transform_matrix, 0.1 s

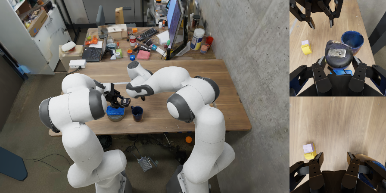R 533 30 137, 3 -16 -99, -99 -14 0, 54. L 474 175 152, 0 -70 -71, -100 0 0, 60. Camera -185 45 1152, 57 -2 -82, -5 -100 -1
right matrix: 0.140 -0.990 0.025 0.533 -0.977 -0.142 -0.159 0.030 0.161 -0.002 -0.987 0.137; gripper: 0.054
left matrix: 0.001 -1.000 -0.002 0.474 -0.712 0.001 -0.703 0.175 0.703 0.002 -0.712 0.152; gripper: 0.060

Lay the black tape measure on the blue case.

right matrix: 0.188 -0.981 0.046 0.554 -0.955 -0.193 -0.226 0.052 0.231 -0.001 -0.973 0.123
left matrix: -0.002 -1.000 -0.007 0.471 -0.708 0.006 -0.706 0.203 0.706 0.004 -0.708 0.145; gripper: 0.020
